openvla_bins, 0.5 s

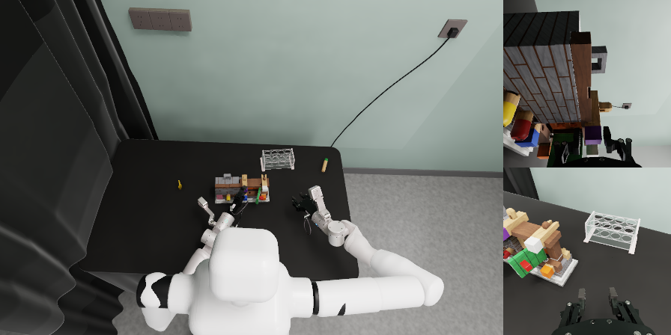R 206 133 1303, -44 -46 77, 88 -39 27, 33. L -33 103 1314, 46 -75 48, 2 -53 -85, 32. Camera 1309, 3 -53 -85

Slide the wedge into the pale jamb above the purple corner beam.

128 128 128 128 128 128 118 123 138 122 128 128 128 119
